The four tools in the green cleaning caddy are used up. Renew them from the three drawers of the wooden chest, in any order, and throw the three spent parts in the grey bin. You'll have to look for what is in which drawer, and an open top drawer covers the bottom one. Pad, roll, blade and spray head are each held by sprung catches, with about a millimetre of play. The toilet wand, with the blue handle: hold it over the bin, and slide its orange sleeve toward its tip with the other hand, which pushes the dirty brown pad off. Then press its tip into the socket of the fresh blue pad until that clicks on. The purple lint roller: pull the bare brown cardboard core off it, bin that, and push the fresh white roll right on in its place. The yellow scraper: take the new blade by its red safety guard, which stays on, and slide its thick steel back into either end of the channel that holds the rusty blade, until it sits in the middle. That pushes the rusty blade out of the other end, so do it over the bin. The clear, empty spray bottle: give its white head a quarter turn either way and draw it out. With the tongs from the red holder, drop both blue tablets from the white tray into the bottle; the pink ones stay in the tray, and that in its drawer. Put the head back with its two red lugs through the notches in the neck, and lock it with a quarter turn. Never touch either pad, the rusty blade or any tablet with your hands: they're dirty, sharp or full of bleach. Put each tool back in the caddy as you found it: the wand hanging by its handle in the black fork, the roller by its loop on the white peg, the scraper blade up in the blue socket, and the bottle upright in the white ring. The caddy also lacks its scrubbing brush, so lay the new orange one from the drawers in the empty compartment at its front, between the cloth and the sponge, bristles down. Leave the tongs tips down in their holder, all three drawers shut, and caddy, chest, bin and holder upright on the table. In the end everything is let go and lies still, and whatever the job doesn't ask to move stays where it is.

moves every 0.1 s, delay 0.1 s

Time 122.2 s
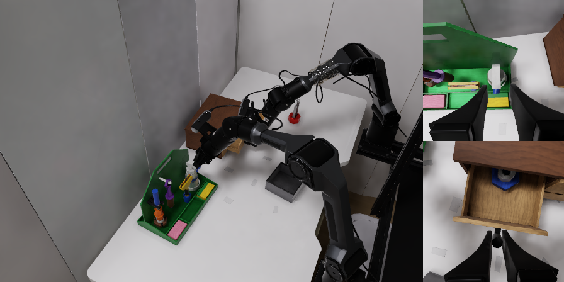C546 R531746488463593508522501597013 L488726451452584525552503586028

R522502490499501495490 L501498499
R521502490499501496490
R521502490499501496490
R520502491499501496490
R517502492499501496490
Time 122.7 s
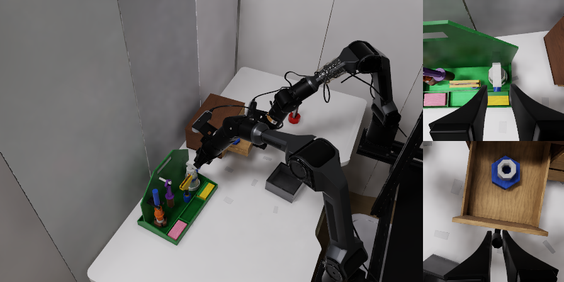C546 R538746485467594507523501597013 L488725450452584525552504586028

R516502492499500497490
R515502493499500497490
R515502493499500497490
R513502493499500497490
R511502495
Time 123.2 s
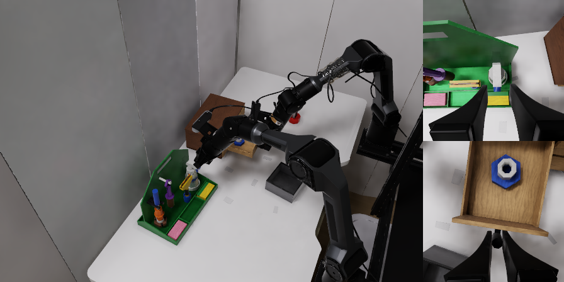C546 R542746484469595506523501597013 L488725450452584525552504586028

R509502496
R508502496
R507502496
R507502496
R507502497
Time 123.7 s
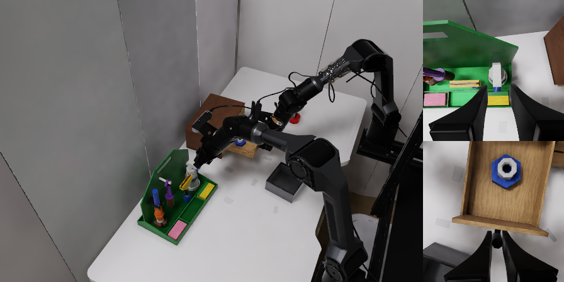C546 R543746483470595506523501597013 L488725450452584525552504586028

R505502497
R503502498
R502501498
R502501499
R502501499
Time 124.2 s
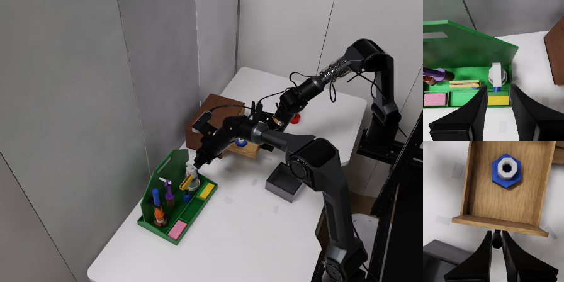C546 R544746483471595506523501597013 L488725450452584525552504586028

hold
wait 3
R500501500500500500514
R500501500500500500511
R499501500500500500507
R495498503
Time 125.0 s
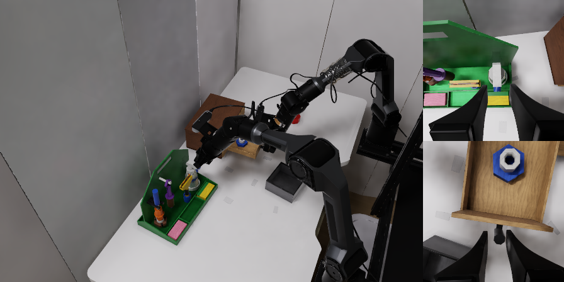C546 R547747481473596505523501597023 L488725450452584525552504586028

R494496504
R494496503
R494479503500498503506
R494461503500497504506
R491460504499490506515
R488466506499484508512
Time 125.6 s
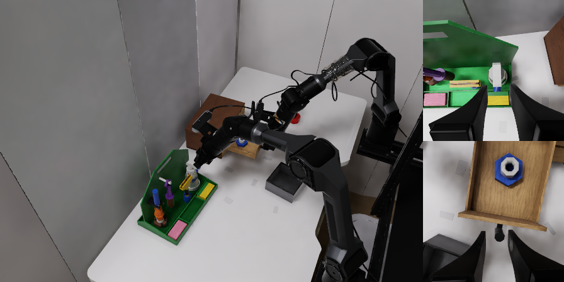C546 R545742482471596505520501598031 L488725450452584525552504586028

R485476508499481511517
R483478508500480513512
R482478510502480515517
R482478512503481515513
R487484509502487511506
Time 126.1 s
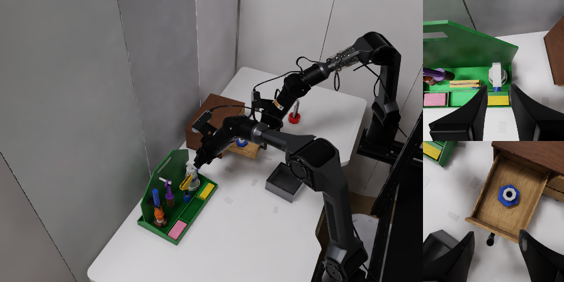C546 R540733485460591496495502600060 L488725450452584525552504586028

R492489504501493507500
R497493501500497504500
R498494500500499503500
R498494500500500503500
R498494500499500503500
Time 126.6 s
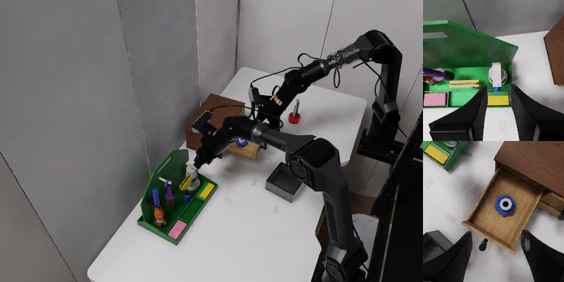C546 R538732487455589494486500599063 L488725450452584525552504586028

R498495500
R499497500
hold
hold
hold
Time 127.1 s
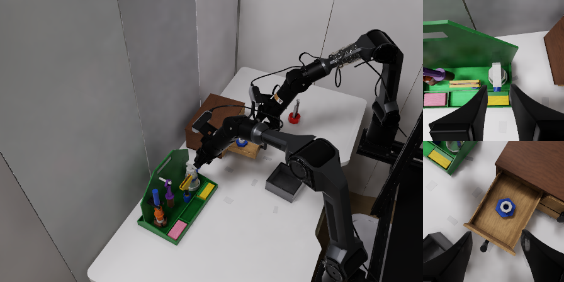C546 R538730487453588493486501599063 L488725450452584525552504586028

R495501513506500506500 L495505497504502501500
R491501527511501512500 L491509494509505502500
R490501528512497517500 L485508489513506506500
R490500523511493519500 L479504485515504509500
R494499509509488519494 L477498482515502512500
R497498500506485518494 L477495479515500514500
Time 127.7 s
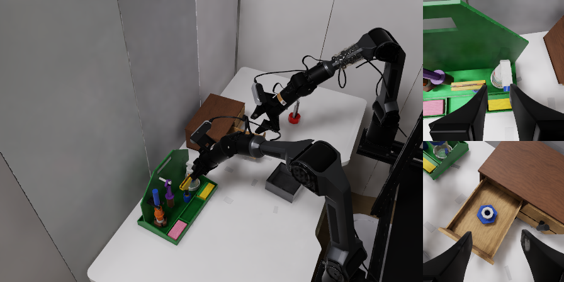C546 R535731495438579501482485597062 L485730446451579537556497582028

R502497491504483518494 L479492476514499515500
R506496487503481518500 L481490474514498515500
R511494482502481517500 L484488471513498516500
R514493478500481516500 L486486470511497516500
R520494472497480514495 L488484468510496517505
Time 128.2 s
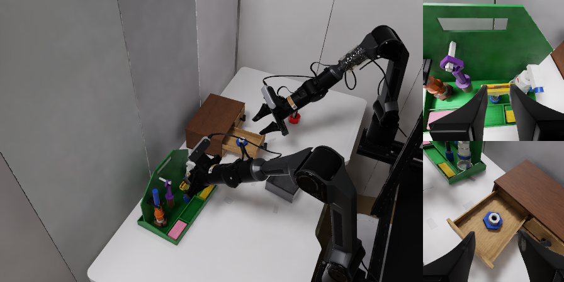C546 R538731491423562487465475590055 L479729435439563548556492582028

R525495467495478512495 L489483466509495517505
R519496475496484507500 L491485476507496513500
R521497474494486504500 L493485477505496512500
R525499472492486502500 L493485474504495512500
R524500473492487501500 L494486475504495511500
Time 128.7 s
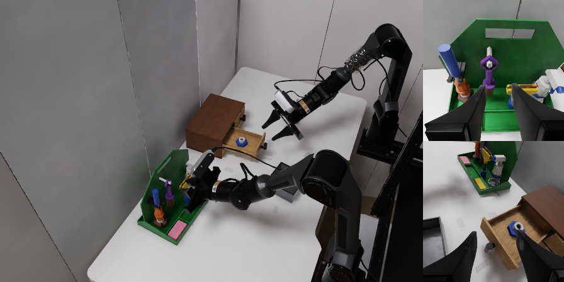C546 R546729480421550464447474581051 L477726423427548549553494585032

R527501472491486499500 L492487474504493512500
R528501473491486498500 L491487475503493512500
R529501475491486497500 L490487476502493511500
R521501482494490497500 L492489483502495508500
R518501486495492497495 L489493489501497507500
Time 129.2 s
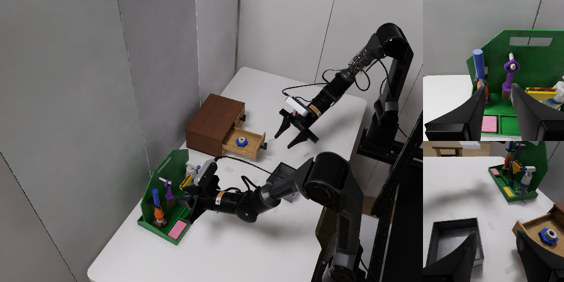C546 R557729470430545445433484572051 L474723414418537544547498588032

R516501488495494497495 L486495493501497506500
R516502488495494496500 L485497495501498505500
R515502489496494496500 L485498497501498504500
R512502491497495497500 L486497497501498504500
R511502492497496497500 L487496498501498504500
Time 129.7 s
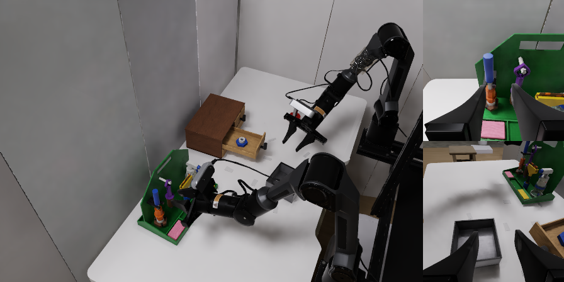C546 R563728465436544437427490567046 L471722412416533542544499590032

R510502493497496498500 L487496497501498504500
R510501493497496497500 L487496497501498504500
R510501493497496497500 L487497497501498504500
R508502495498497497500 L489496498501498504500
R506502497 L491496498501499504500
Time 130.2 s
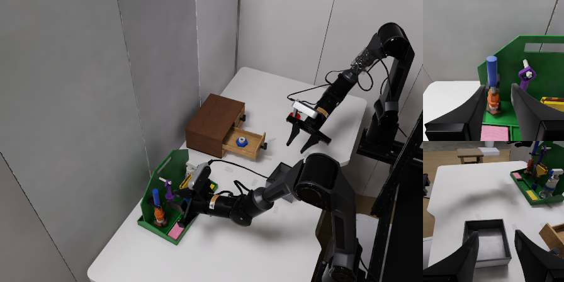C546 R566728463440543433424493564046 L469723411415532541543500590032

R504502498 L493495498501499503500
R503502499 L493495498502499503500
R502502499 L494496499501499503500
R502502499 L494496499501499503500
R502501499 L495496499
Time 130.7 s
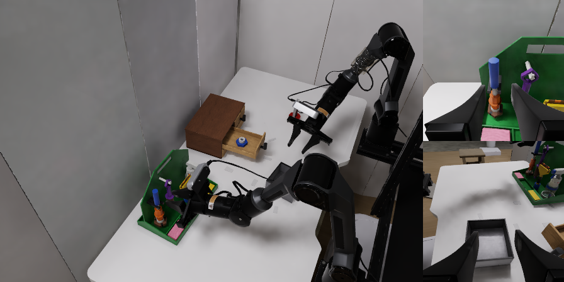C546 R567728462440543432423494564046 L467722411414531540543500590032

R501501499 L497498499
hold
hold
hold
hold
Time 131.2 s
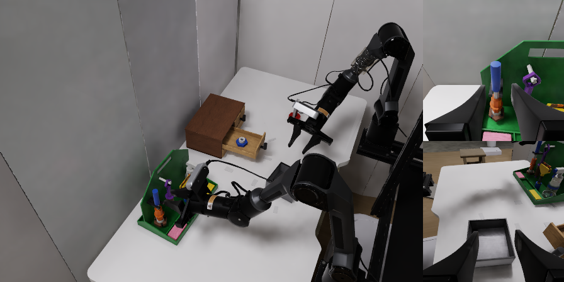C546 R567728462441543432423495563046 L466722411413529540542500591032

L491502503
L483504506
L481505507
L485506506
L489508505
L491508505
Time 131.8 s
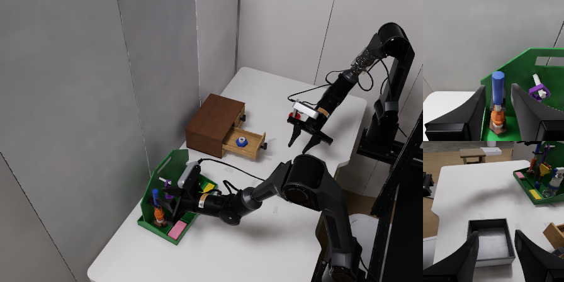C546 R567728462441543432423495563046 L460722413412527540542500591032

L492508504
L493507504
L494507504
L494507504
L495507503
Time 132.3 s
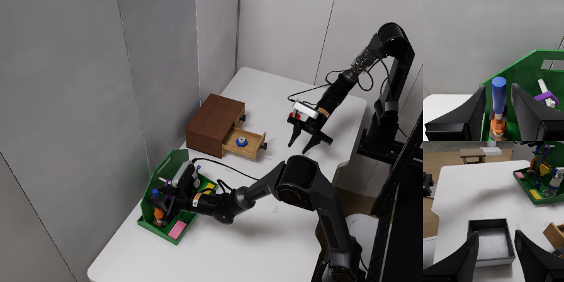C546 R567728462441543432423495563046 L456723415412527540542500591032

L497505502
L500505501
L501504501
L501504501
L502504501
L502504501
